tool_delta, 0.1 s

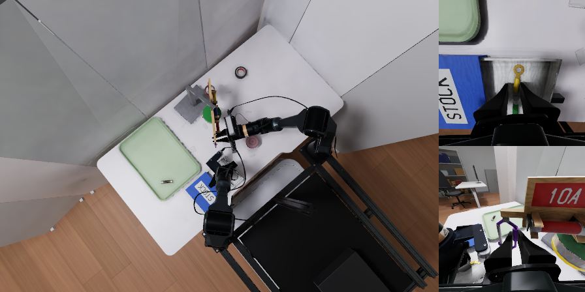R -17 1124 186, -94 26 -22, -23 0 97, 10. L 9 1262 36, -5 100 4, 72 1 69, 22. Camera 1284, 0 99 14, 100 0 0

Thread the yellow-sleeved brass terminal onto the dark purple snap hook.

R500500500500500500490 L503504498498501500478
